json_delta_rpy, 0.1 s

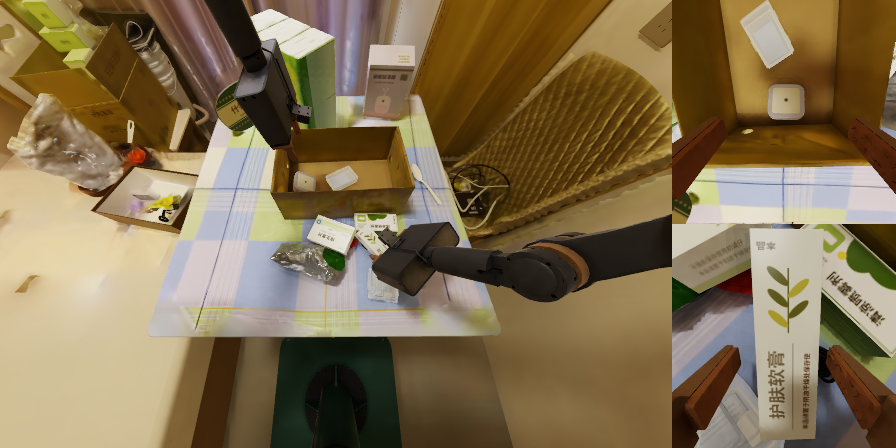R 476 -113 55, 35 33 -88, 68 -73 1, 51. L 684 88 188, 1 -20 -98, -100 1 -1, 72. Base. Head 0 66. Camera 347 -1 494, 41 0 -91, 0 -100 0

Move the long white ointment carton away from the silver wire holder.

{"right": {"position": {"x": 0.9, "y": 0.6, "z": -1.1}, "rotation": {"roll": 0.1, "pitch": 0.0, "yaw": 0.1}, "grip": 0.70}}
